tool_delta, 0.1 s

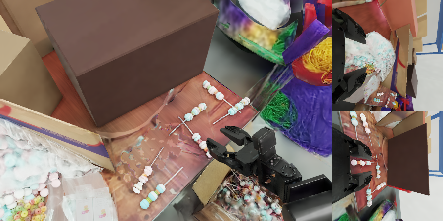R 187 743 316, -53 48 70, 80 2 60, 46. L -492 587 -63, 3 58 82, 100 0 -4, 82. Camera 853, 4 88 47, 100 -4 0

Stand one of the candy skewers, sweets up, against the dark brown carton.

R505496501499483498498
